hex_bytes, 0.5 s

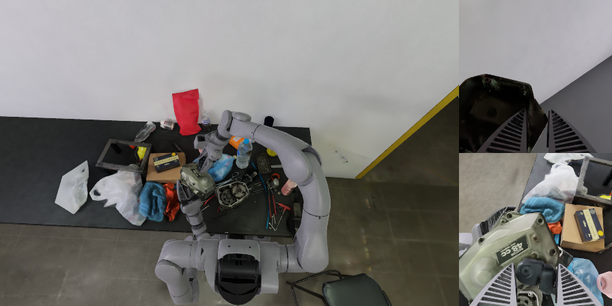R -137 1069 523, -44 89 -14, -18 6 98, 59. L -229 1101 453, -23 -75 62, -84 -16 -51, 29. Camera 1524, 0 88 48, 100 0 0

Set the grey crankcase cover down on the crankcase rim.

7F480180881080980FD918058017FD80080080094E
